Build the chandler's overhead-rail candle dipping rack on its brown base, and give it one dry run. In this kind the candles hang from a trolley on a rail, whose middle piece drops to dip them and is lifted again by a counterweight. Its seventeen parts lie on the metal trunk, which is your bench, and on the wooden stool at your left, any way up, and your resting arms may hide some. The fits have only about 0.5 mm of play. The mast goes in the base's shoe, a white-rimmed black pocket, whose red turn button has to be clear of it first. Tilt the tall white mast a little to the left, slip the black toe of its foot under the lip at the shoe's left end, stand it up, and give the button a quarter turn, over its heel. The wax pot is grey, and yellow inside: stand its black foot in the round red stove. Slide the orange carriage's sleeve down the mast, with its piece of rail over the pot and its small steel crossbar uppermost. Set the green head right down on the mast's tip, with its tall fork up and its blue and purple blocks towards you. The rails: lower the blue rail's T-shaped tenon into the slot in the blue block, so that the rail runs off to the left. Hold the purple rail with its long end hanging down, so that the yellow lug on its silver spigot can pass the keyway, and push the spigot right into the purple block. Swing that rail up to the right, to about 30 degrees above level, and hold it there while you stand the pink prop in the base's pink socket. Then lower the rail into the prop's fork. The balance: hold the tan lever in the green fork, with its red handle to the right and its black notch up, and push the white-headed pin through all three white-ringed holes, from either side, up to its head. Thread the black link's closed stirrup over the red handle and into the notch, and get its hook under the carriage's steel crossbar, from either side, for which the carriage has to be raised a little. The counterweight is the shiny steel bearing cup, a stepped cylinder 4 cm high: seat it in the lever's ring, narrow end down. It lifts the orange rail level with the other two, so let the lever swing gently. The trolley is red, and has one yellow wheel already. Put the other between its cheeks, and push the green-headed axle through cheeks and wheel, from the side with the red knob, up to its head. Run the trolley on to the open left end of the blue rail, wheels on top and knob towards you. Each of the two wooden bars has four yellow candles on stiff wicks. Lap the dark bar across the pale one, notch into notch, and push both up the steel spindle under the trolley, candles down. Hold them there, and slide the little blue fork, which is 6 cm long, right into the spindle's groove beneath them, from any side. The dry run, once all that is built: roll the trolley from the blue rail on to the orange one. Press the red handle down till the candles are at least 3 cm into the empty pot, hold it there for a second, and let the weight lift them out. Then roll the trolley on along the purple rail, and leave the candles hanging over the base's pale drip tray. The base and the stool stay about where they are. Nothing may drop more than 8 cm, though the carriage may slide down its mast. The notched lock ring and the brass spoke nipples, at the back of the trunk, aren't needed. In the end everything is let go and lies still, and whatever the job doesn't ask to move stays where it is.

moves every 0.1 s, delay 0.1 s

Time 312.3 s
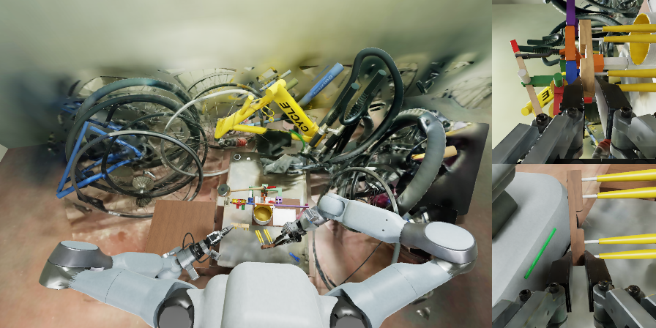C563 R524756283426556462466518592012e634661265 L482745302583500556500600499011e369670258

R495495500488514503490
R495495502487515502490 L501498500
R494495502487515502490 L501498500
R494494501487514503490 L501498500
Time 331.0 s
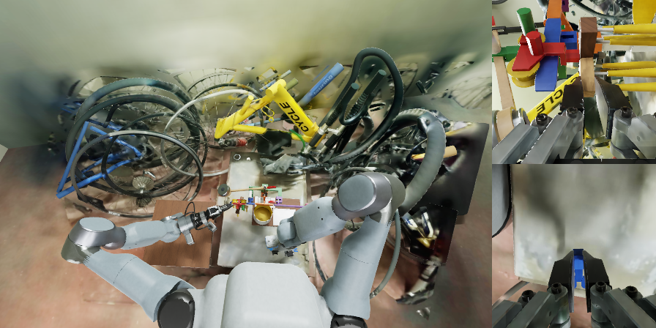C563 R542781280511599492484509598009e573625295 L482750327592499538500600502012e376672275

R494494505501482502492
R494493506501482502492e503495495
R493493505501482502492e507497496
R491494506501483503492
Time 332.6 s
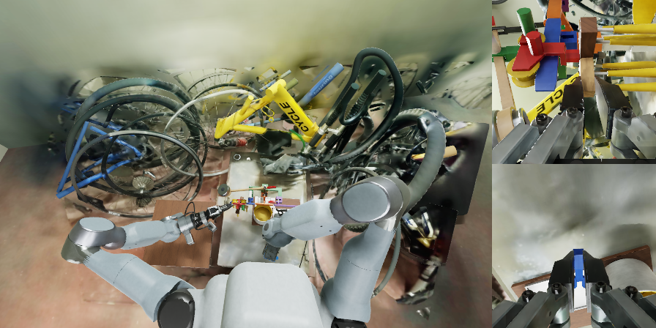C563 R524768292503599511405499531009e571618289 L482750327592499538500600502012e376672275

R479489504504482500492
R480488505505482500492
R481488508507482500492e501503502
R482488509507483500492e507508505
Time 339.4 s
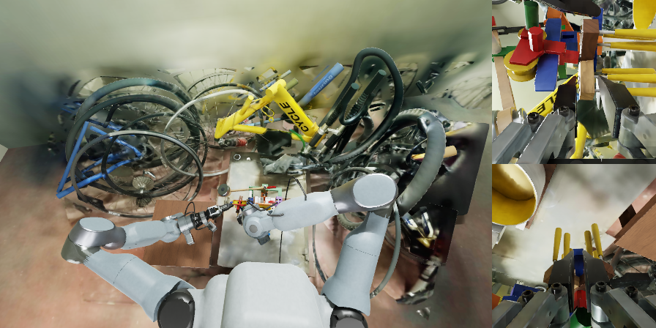C563 R492753318482591536412502453009e584643302 L482750327592499538500600502019e376672275

R501501499500500499508e502509503
R499501499500500501505
hold
R501502499
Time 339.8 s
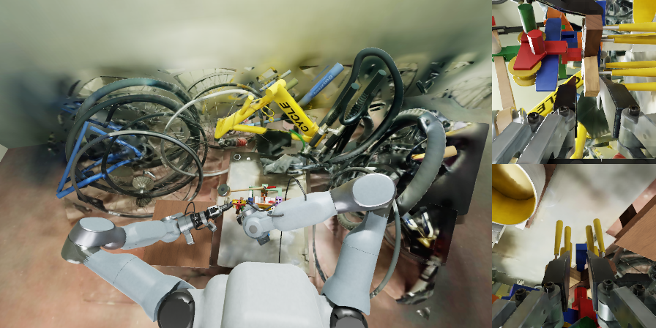C563 R492754318482591537412502452016e585645303 L482750327592499538500600502019e376672275

hold
hold
R501501499
R501501499
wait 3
R503498492 L486501494
R505495486 L472501489
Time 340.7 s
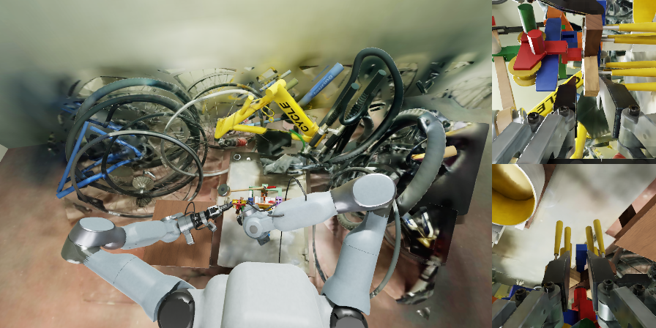C563 R492754317482591537412502453016e585645302 L480750326593498538501600503019e375672273

R503496489 L478503494
R503494491 L480502494
R505491489500501500500 L473500488
R503493493e506504499 L479502493
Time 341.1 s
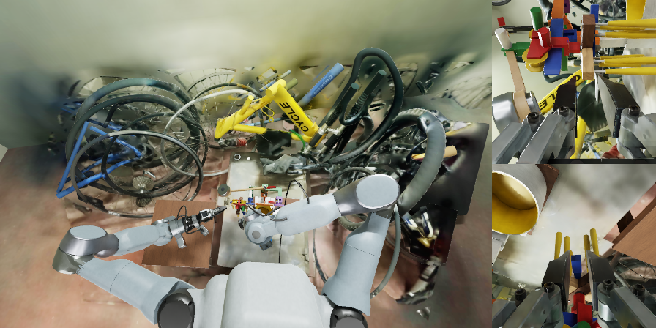C563 R494752312483592536412502453016e586644302 L472750322593498538501600502019e372671267

R494485496498506502500e503504501 L493501500
R487476495494512505500
R481469501496515506500
R483472506498515505500 Le498503496
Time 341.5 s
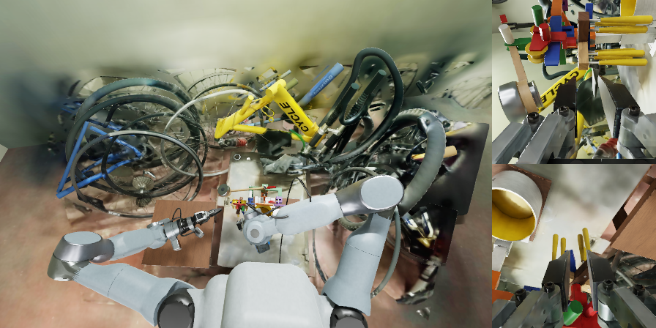C563 R492745309484593533407496464016e587644301 L468751321592499539500600502019e371671263

R486481505499510504500 Le498504495
R490485508500510504500e494488497
R492487509500511504500e494487496
R493487511501510504500
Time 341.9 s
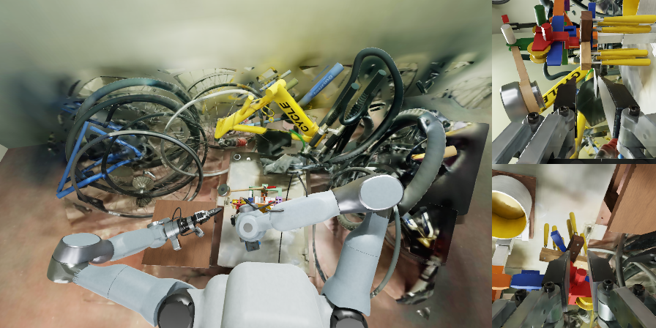C563 R487738311484593533402490481016e584641301 L468750322592498539501600503019e370672262

R495492507500506503500 L500501498
R498495507500505502500
R500497508500506501500
R501497509500507501500e497492497
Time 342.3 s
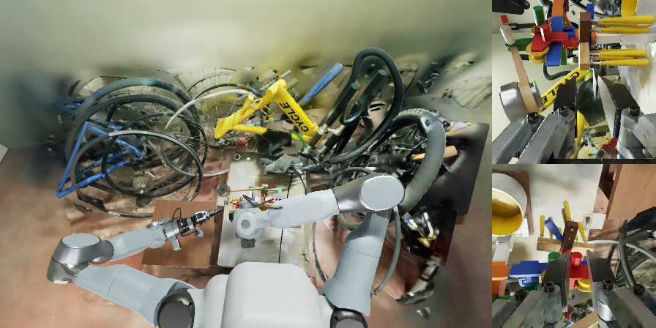C563 R486735314484592535401486491016e583639301 L468751321592499539500600502019e370672262

R500497508501506501500e496491497
R501497510501506501500
R500498508500506501500
R500499505500504501500
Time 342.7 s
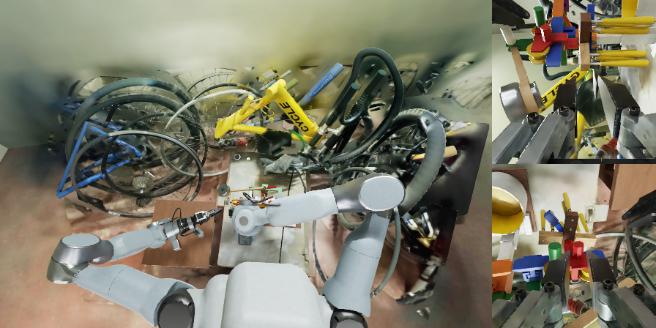C563 R486734317486592537401484500016e582638300 L468751321592499539500600502019e370672262

hold
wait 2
R499502501
R498505502
R498507503
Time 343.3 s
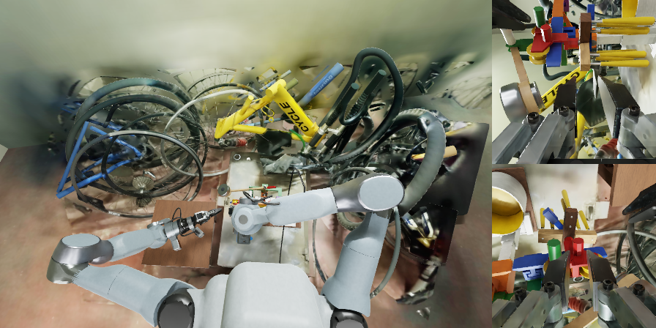C563 R486735317486592537401484502016e582638300 L468751321592499539500600502019e370672262

R499504503
R499504503
R498506503
R499507502
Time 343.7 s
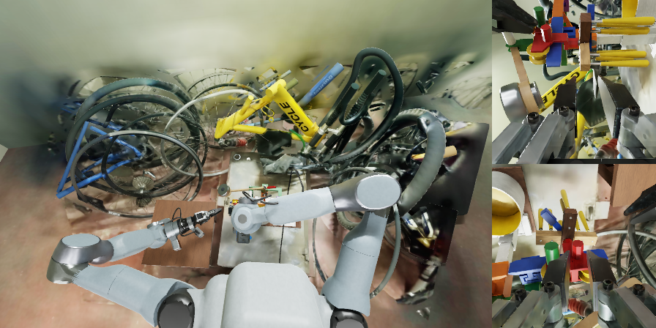C563 R486737318486592537401484502016e581639301 L468751321592499539500600502019e370672262

R499506503500500501500
R499506504
R500505503
R503503501
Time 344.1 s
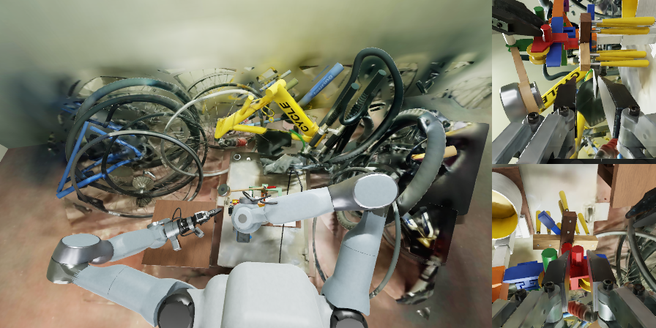C563 R485740319485592537402483502016e581640302 L468751321592499539500600502019e370672262

R506501501
R507501500
R506501499
R507500499
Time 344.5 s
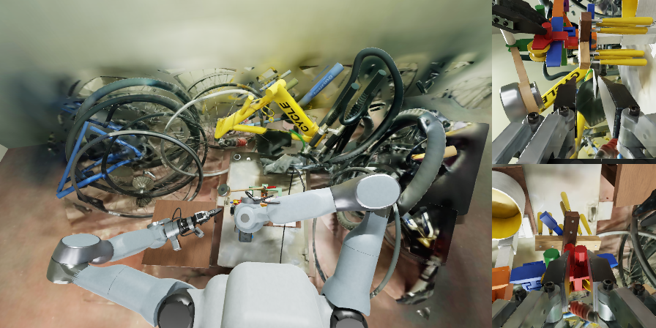C563 R487740319485592537402483503016e583641301 L468751321592499539500600502019e370672262

R507499500
R507499500
R507499500
R507499500
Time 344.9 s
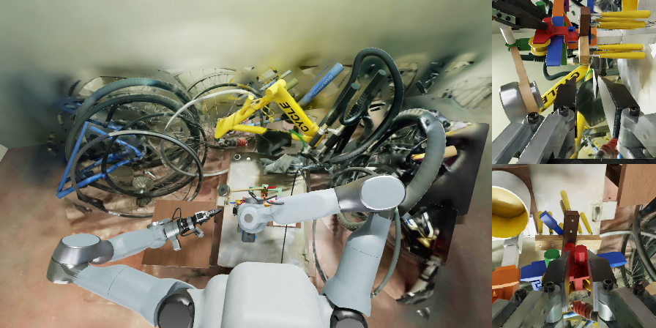C563 R490740319485592537402483503016e586641300 L468751321592499539500600502019e370672262

R507499500
R507499500
R507500499
R507500499499499499500
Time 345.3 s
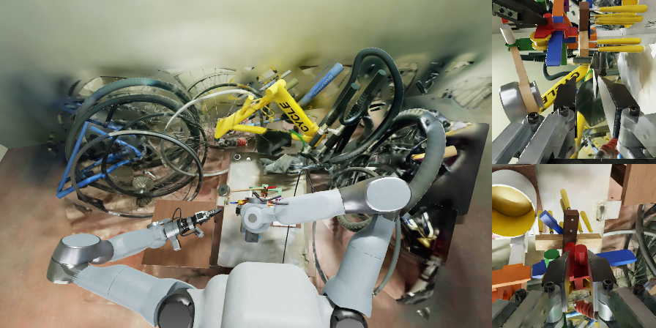C563 R493740319485592537402483503016e589641299 L468751321592499539500600502019e370672262

R507500499
R507499501
R507499500
R508499499
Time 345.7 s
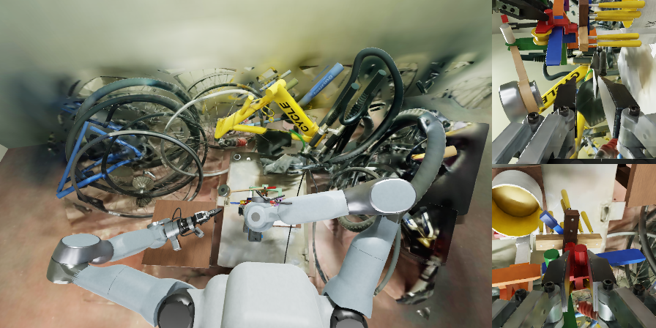C563 R496740319485592536401483502016e592641298 L468751321592499539500600502019e370672262

R507500499
R507500500
R507500500
R507499500
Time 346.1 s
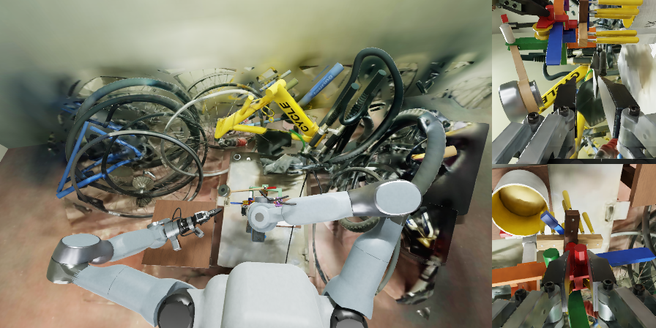C563 R498740319485592536401483502016e594641297 L468751321592499539500600502019e370672262

R507499499
R508499499
R507500499499499500500
R507500500
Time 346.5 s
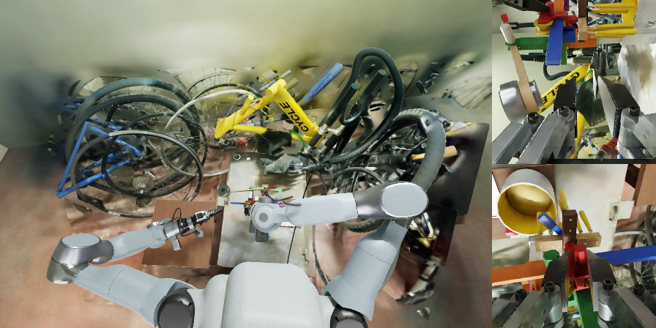C563 R501740319485592536401483502016e597641295 L468751321592499539500600502019e370672262

R507500500
R507500499
R507499499
R507499499
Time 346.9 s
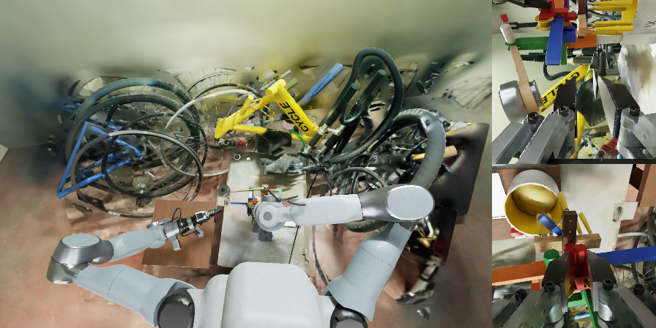C563 R504740318485593535401483502016e601641293 L468751321592499539500600502019e370672262

R507500500
R507500500
R507500499
R507499499
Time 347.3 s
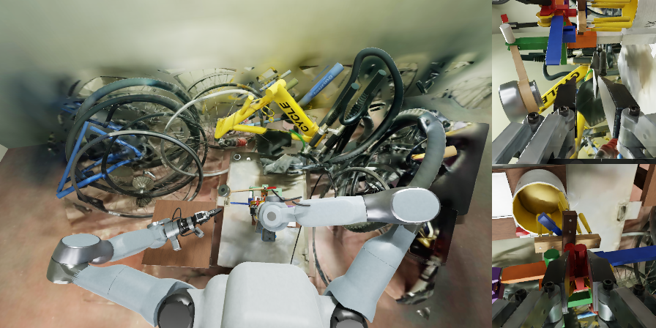C563 R507740318485593535401483502016e603642291 L468751321592499539500600502019e370672262

R507499499499499499500
R507499500
R507500501
R508500500
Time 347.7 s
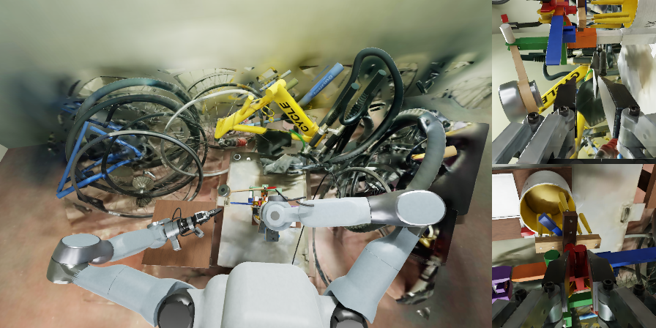C563 R509740318485593534401484501016e606642290 L468751321592499539500600502019e370672262

R508500499
R507499500
R507499500
R508499499
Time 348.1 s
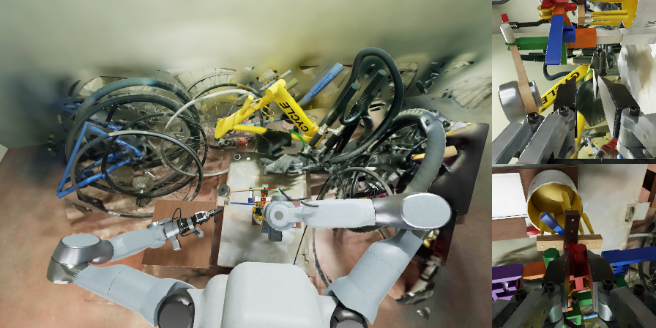C563 R512740318485593534401484502016e609642288 L468751321592499539500600502019e370672262

R507500499
R504500500
hold
hold
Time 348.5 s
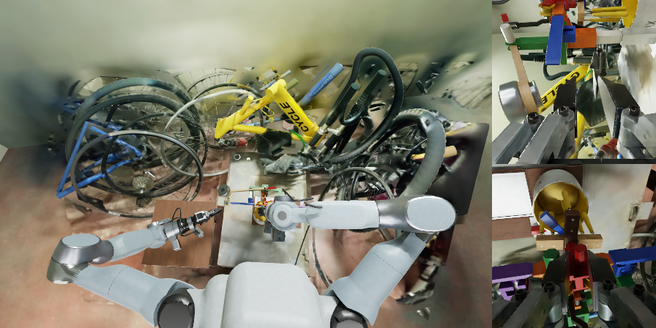C563 R514740318485593534401484502016e611643286 L468751321592499539500600502019e370672262

hold
hold
hold
hold
R501492496
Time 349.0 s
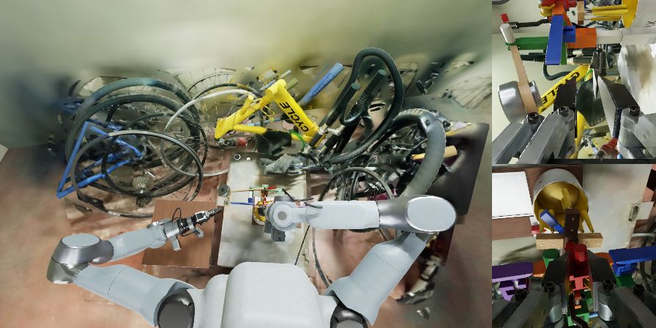C563 R514739318485593534401484501016e611642286 L468751321592499539500600502019e370672262

R502484493499500500500
R501479494499501500500
R501477497500502500500
R502474501499508500500
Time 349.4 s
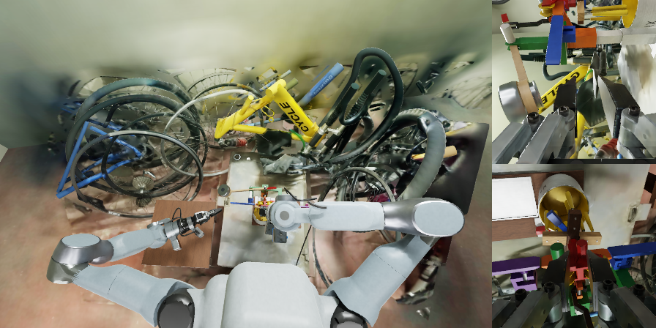C563 R515734315486594532401485503016e612639283 L468751321592499539500600502019e370672262

R503471504498513500500e491474490
R503469508498516500500e487469489
R505469511498518499500
R505472510497519499500
